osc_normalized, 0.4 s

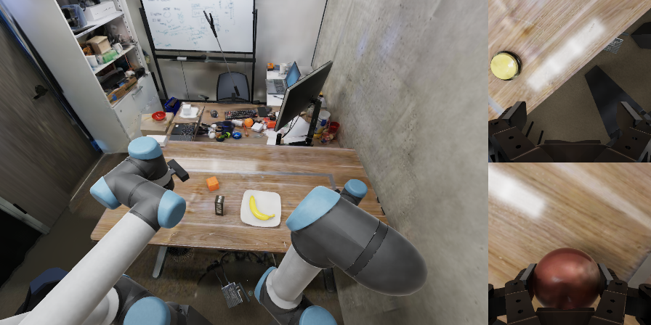R 420 -439 61, -1 0 -100, 51 -86 -1, 53. L 332 249 317, -1 1 -100, -68 -73 0, 85. Camera -49 -33 979, 68 3 -74, 5 -100 1

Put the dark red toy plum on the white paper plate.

[-0.003, -0.002, -0.002, 0.000, 0.000, 0.000, 0.67, 0.000, 0.000, 0.000, 0.000, 0.000, 0.000, -1.00]
